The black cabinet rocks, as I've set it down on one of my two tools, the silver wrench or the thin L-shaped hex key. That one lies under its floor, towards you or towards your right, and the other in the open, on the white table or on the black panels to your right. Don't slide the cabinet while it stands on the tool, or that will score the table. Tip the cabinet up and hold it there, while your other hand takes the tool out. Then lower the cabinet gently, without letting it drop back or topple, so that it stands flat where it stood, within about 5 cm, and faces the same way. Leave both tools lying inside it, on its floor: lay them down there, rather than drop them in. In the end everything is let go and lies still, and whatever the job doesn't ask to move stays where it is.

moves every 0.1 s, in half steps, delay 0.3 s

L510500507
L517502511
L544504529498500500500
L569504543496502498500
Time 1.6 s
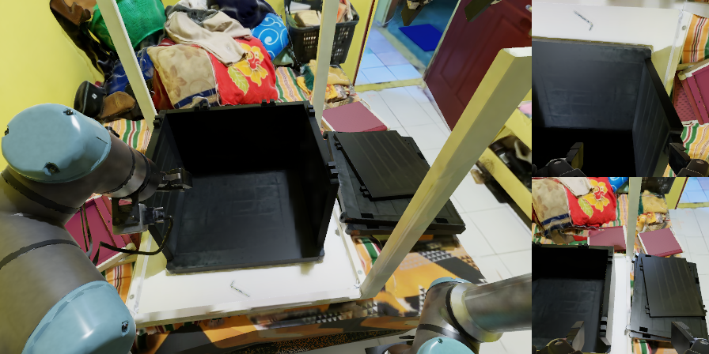C550 R557538353494587549599500513088 L444613334494587548401501486087

L605506568496502498493
L636508584494504498493
L665510600492504497488
L682512610492504497488
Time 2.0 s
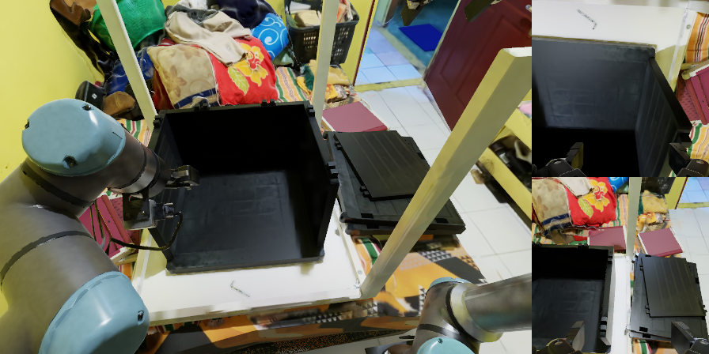C550 R557538353494587549599500513088 L448613337494588548401501486087

L694514617492504497490
L700516619492504497491
L704516619492504497491
L706516619492502497491
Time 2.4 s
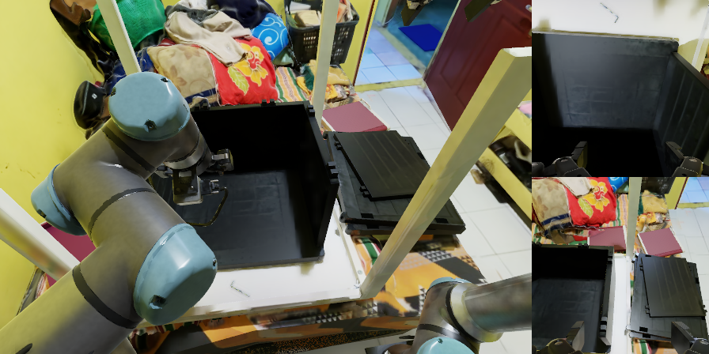C550 R557538353494587549599500513088 L466614348496589545401502487078

L706518619492502497490
L706518619492502499491
L704520617492504499492
L700520615492504499493
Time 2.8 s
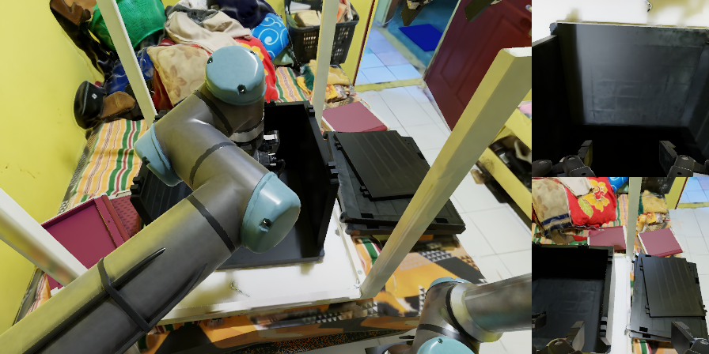C550 R557538353494587549599500513088 L490616363497591542401502488070

L685524606492504499500
L667526597494502500500
L640530581494502500500
L617532569
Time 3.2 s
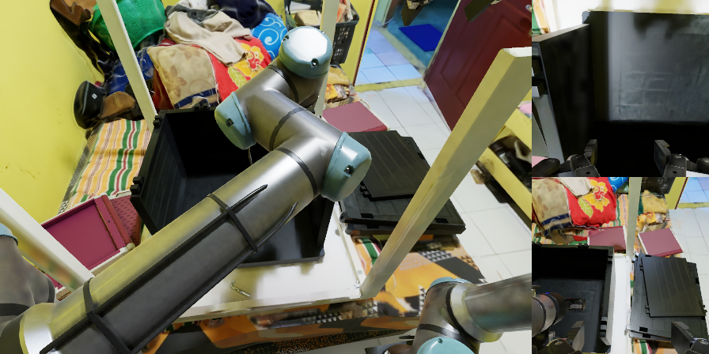C550 R557538353494587549599500513088 L514618377498592539401502490061

L587528550
L563524537
L540516523
L525510514
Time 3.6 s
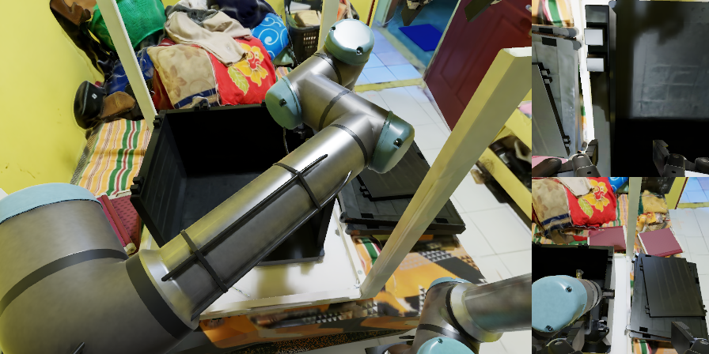C550 R557538353494587549599500513088 L532621388498593537400502490060

L516506507
L508504503
L506502502
L504502500
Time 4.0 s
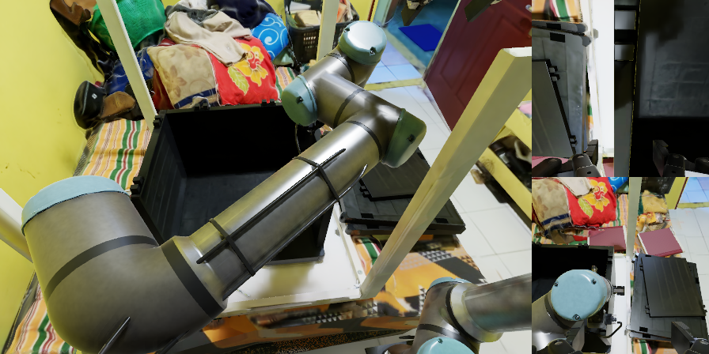C550 R557538353494587549599500513088 L537624391498593536400502491060

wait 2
L502510500
L502518502
L502536504500502500494
L500554506498502500494
L497562508500502500490
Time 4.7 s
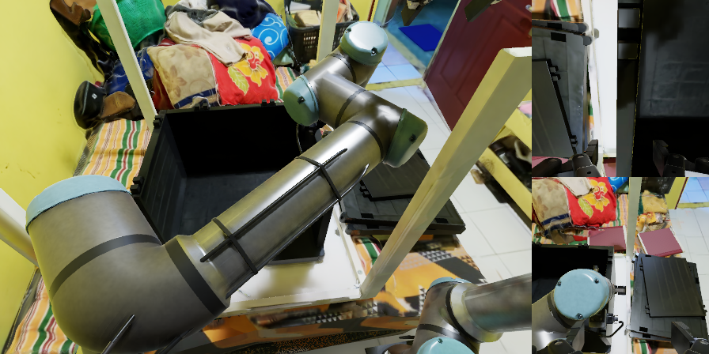C550 R557538353494587549599500513088 L538624391498593536400502491060

L495566508500500500490
L496566506500500500492
L498564504500500500492
L498554502500500500494
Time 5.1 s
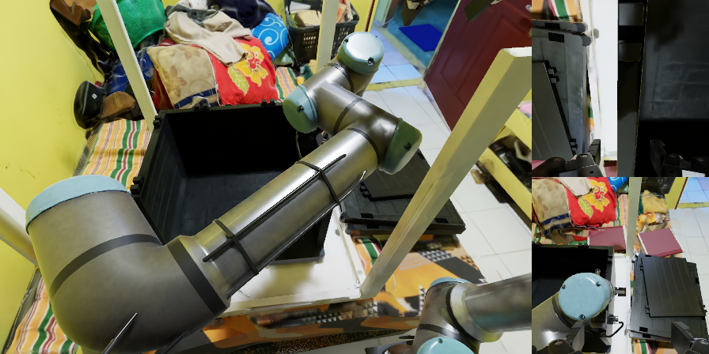C550 R557538353494587549599500513088 L538629392499593536400502491054

L498544502500500500495
L498532500500500500460
L498520500500500500460
L498512500500500500460
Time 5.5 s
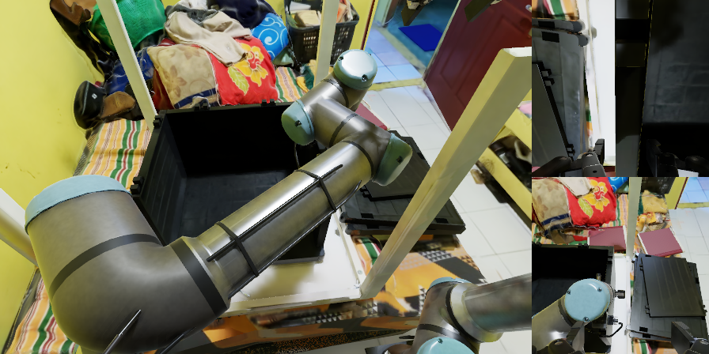C550 R557538353494587549599500513088 L538636392499593536400502491047

L500506502500500500460
L500502502500500500470
L500502502500500500475
L500502502500500500475
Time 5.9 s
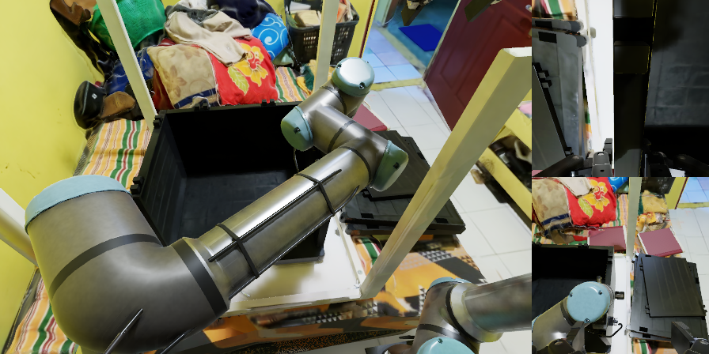C550 R557538353494587549599500513088 L538639392499593536400502491028

L500502500500500500475
L498498500
L496496500
L492492499
L490490499498500498490
L488484501
L486480501500498496490
L484474501
L482468503502498494490
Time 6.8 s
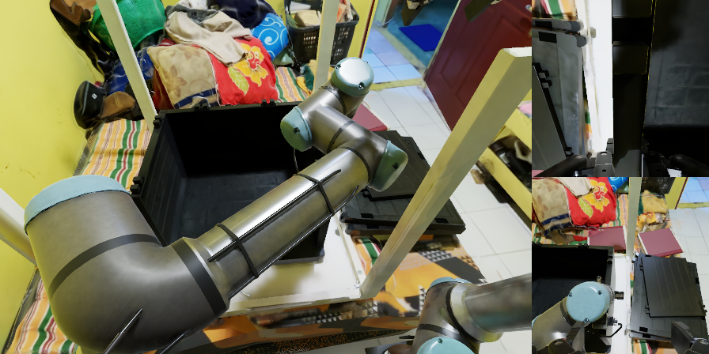C550 R557538353494587549599500513088 L538639392499593536400503491025

L478462502503498492490
L474458502501500490490
L466450501501500488490
L460442501501500486490
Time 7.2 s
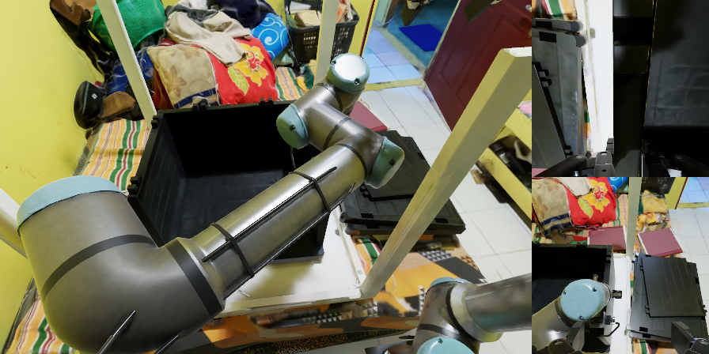C550 R557538353494587549599500513088 L536637392500593536400504491025

L448432500503498484490
L440422502503498480490
L428412501504498478490
L420404500504498476490
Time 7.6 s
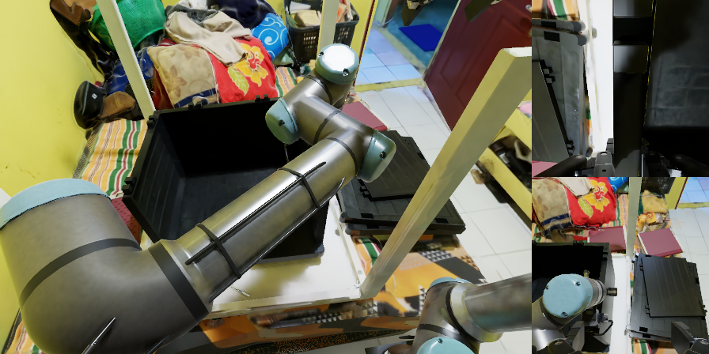C550 R557538353494587549599500513088 L533633392504593536401508491025

L412402500504498474490
L408400499504498474490
L404402499502498474490
L402404499502498474490
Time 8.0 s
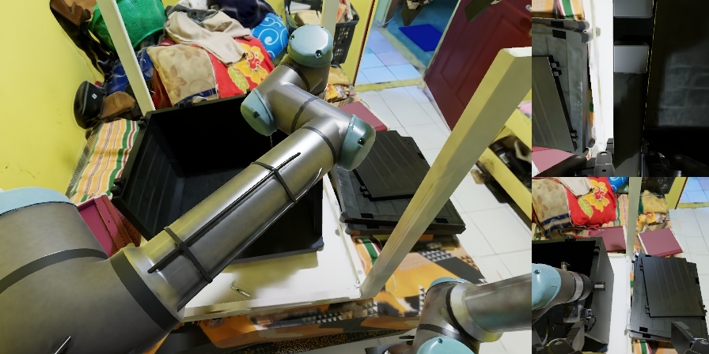C550 R557538353494587549599500513088 L525623392512592537402517490025

L398408497502498474490
L396410496504498474490
L394412496504498474490
L392416496504498474490
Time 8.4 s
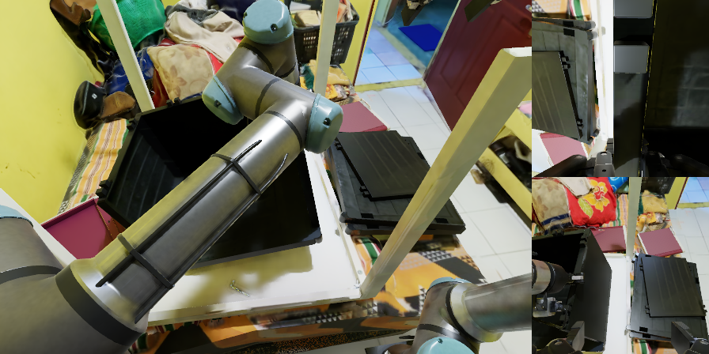C550 R557538353494587549599500513088 L514612392521590538404527490025

L390418496504498474490
L388420496504498474490
L384424493504498474490
L382428493504498474490
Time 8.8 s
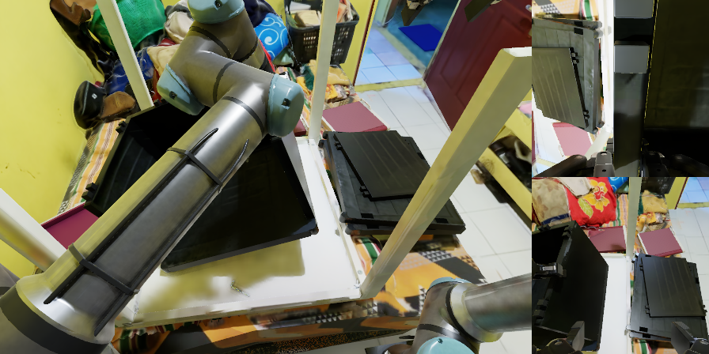C550 R557538353494587549599500513088 L501602392531587539408537489025

L380432493504498474490
L380434493504498474490
L378438493504498474490
L378440491502498474490
